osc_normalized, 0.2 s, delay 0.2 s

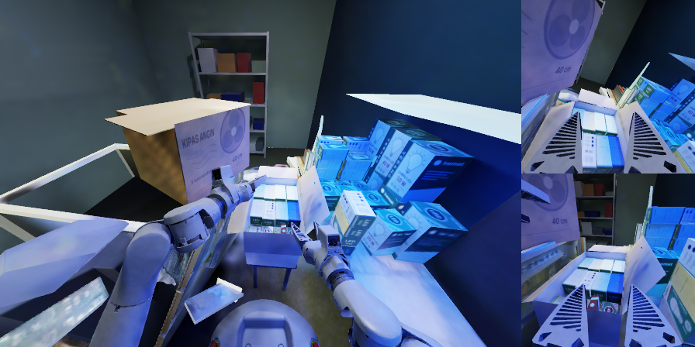R 413 -148 204, 92 8 -39, 9 -100 0, 82. L 535 53 335, 87 -38 -32, -23 -88 42, 95. Base. Camera 51 25 716, 81 0 -58, 0 -100 0

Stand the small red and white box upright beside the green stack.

[0.103, 0.077, -0.033, 0.006, 0.058, -0.010, -0.23, 0.000, 0.000, 0.000, 0.000, 0.000, 0.000, -0.59, 0.000, 0.000, 0.000]
